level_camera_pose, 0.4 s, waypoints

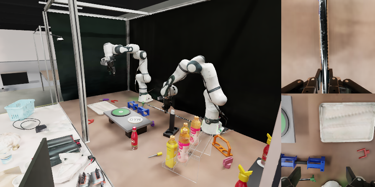R -328 306 1812, 10 99 12, -61 -3 79, 87. L 290 701 1654, 2 100 3, 76 -3 64, 18. Camera 755, 0 28 96, 100 0 0
R418577703510599512439497579087 L573675664502600503576497564018

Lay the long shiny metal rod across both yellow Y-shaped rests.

L573667660500600501578499563000
